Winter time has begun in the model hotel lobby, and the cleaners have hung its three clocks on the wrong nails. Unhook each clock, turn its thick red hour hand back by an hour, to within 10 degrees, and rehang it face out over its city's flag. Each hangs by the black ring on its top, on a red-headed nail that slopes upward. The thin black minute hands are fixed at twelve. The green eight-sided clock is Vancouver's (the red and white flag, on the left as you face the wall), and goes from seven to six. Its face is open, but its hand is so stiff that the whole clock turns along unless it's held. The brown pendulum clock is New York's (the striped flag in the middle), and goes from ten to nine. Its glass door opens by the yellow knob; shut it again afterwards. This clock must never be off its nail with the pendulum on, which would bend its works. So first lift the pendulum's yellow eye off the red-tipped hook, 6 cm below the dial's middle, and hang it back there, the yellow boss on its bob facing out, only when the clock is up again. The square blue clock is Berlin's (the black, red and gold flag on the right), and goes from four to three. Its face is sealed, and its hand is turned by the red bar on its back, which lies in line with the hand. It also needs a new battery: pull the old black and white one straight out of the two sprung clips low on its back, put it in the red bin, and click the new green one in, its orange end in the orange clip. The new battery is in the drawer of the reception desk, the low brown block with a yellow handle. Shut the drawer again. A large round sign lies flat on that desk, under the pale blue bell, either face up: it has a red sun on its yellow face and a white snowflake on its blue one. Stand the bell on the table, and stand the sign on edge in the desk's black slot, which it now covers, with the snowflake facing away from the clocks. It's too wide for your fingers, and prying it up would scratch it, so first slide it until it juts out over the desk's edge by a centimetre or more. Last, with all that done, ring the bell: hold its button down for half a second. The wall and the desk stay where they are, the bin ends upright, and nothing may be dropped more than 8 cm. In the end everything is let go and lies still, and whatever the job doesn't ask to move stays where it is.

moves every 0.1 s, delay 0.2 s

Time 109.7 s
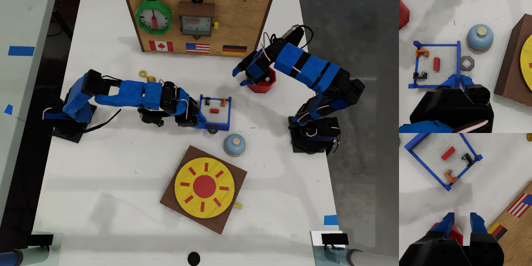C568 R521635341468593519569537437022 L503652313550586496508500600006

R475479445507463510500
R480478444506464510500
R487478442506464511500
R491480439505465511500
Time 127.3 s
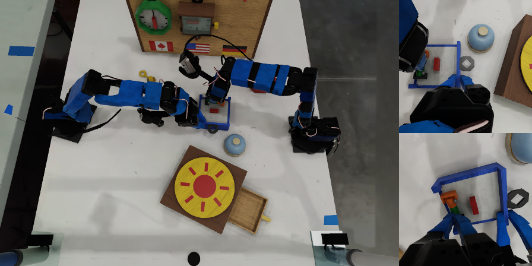C568 R508649329484599504534501594000 L503652313550586496507501600006

R503506499
R503506499
R503506499
R503505499
R502504499
R502504499
R502504499
R502503499
R501503499
R501503499
R502503500
R501503499
R501502499
R502503500
R502503500
R502503499
R502503499
R501503499
R501503499
R501487498
R501471496500501500500
R505471473497512501500
R505474453497523506500
R515479445495525504500
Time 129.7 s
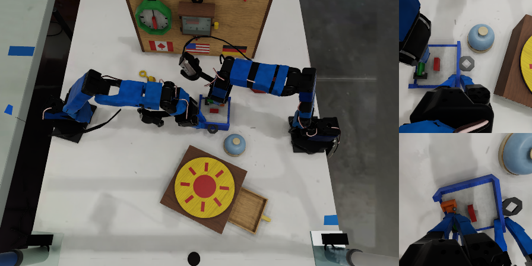C568 R511648326493600501539502592000 L503652313550586496507501600006

R521480449495526503500
R527479452495526503500
R533480454495526502500
R526486451496512502500
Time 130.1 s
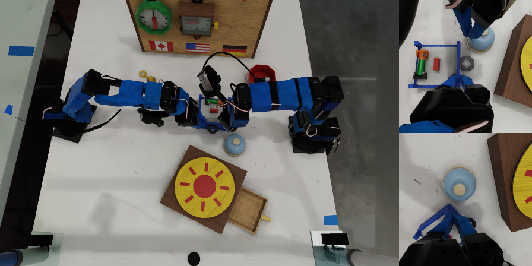C568 R518642304493600498572506569000 L503652313550586496507501600006

R517491446496498503500
R511496442496486504500
R506497439496477505500
R512498441496476504500
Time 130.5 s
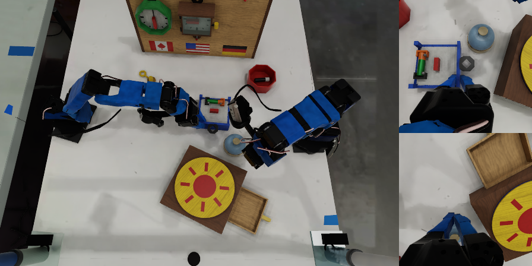C568 R529641283498600498580503560000 L503652313550586496507501600006

R519497443495478504500
R523498449495480503500
R525498453495481503500
R515506470495489502500
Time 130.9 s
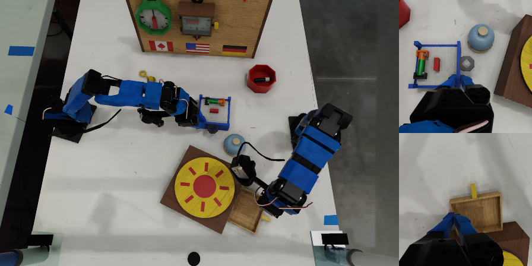C568 R537646260500600498555502584000 L503652313550586496507501600006

R505512485495496502500
R499504493496499502500
R498494495496500502500
R498488493494500502500
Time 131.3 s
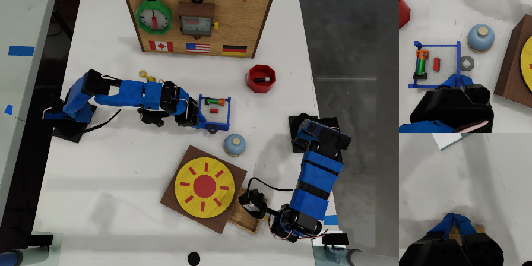C568 R544653251500600499542501591000 L503652313550586496507501600006

R497488494495500502500
R497488494495500502500
R497488494495500502500
R498491495496500502500
R499494497497500501500
R499496498
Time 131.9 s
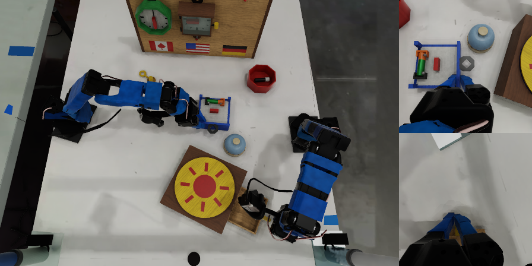C568 R543653251500600498542502591000 L503652313550586496507501600006

R500498499
hold
hold
hold
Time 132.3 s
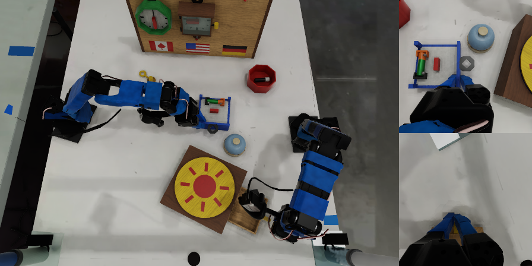C568 R543652250499600496542504590000 L503652313550586496507501600006

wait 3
R497509502
R494518503500502500500
R484513510
R474505514
R470502516
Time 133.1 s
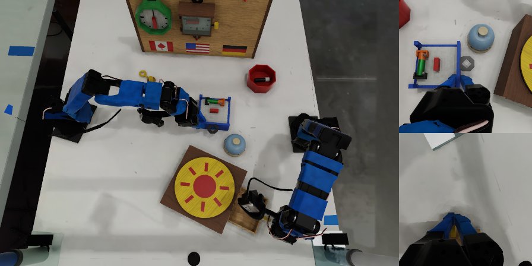C568 R542654250498600493543507590000 L503652313550586496507501600006

R470503516502501500500
R474502514
R477502513
R481502511
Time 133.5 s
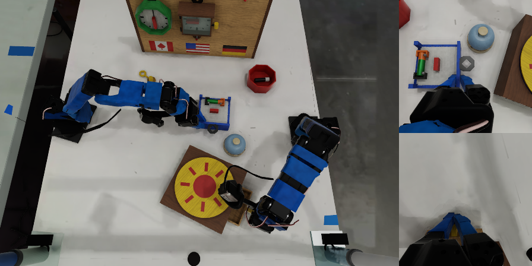C568 R531655255497600495543506590000 L503652313550586496507501600006

R484501509
R491502506
R495501504
R496502504
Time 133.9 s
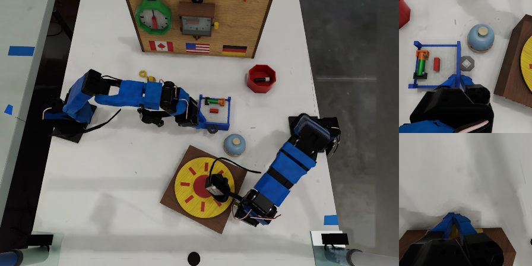C568 R526655258497600495543505590000 L503652313550586496507501600006

R496502504
R496501504
R497502504
R497502503
R497501503
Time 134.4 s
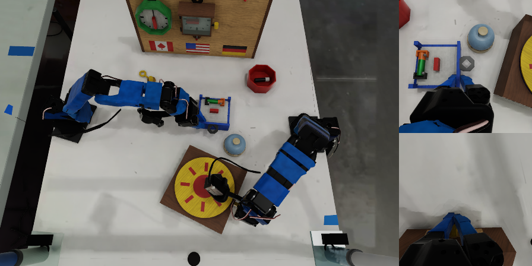C568 R526655258497600495543505590000 L503652313550586496507501600006

R497501503
R498501503
R498501502
R498500502
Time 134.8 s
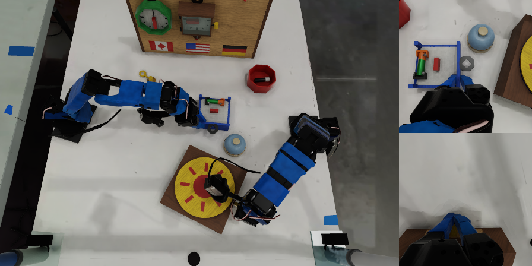C568 R526655258497600496542505591000 L503652313550586496507501600006

R499501502
hold
hold
hold
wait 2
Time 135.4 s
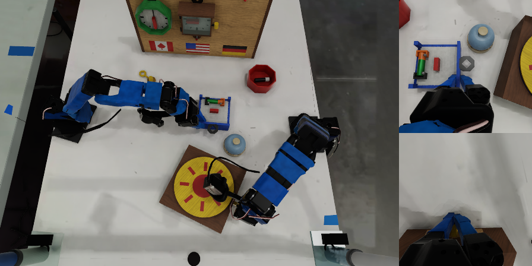C568 R525655258498600496543505590000 L503652313550586496507501600006

L500490500
L500481500500500499496
L498472503499499486496
L497475503499499482496
L492470505498498475496
L489464505497498466496
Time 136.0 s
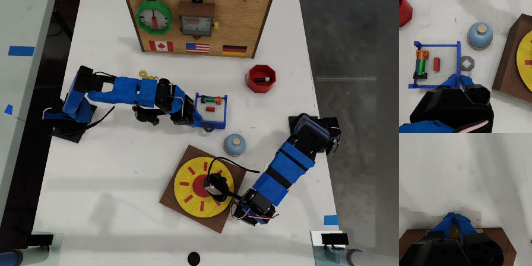C568 R525655258498600496543505590000 L500649313552585495507501600006

L485459505497498461496
L483460503498499461496
L483460503498499461496
L484458504497499459496
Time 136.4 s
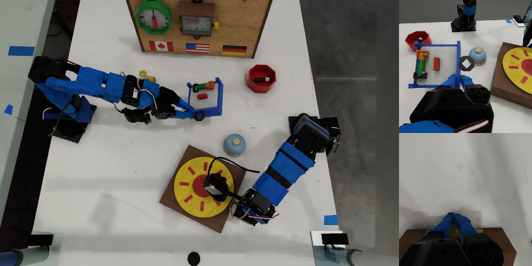C568 R525655258498600496543505590000 L495636315585553494506501600006

L483458504497499459496
R506492496499499501500 L489471502498499475496
R513484493499498501500 L497486501499500491496
R510472500495497504514 L500490502500499495496
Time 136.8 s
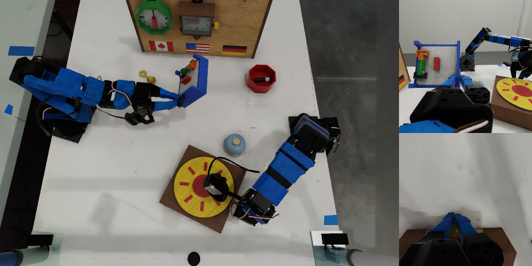C568 R525655258497600496543505590000 L488623315600506494506501600006

R506464506492495508506 L500489501500499495496
R498470524489491515508 L500490501500500495496
R493478538488488523500 L501489501500499495496
R492482545493489527512 L501492501500500496496
